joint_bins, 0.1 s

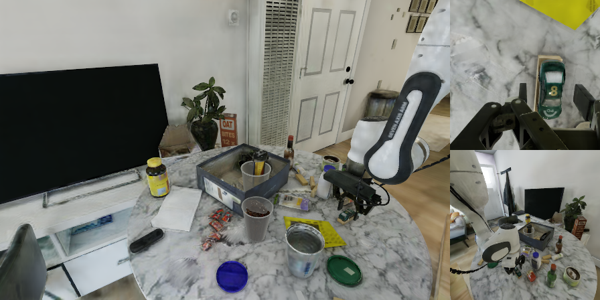R joints -18 27 1 -150 -7 178 93, 389 -104 31, 0 0 -100, 98 -22 0, 55. Camera 263 606 579, 65 -62 -44, -70 -71 -3

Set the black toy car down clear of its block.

128 128 128 128 128 128 128 158
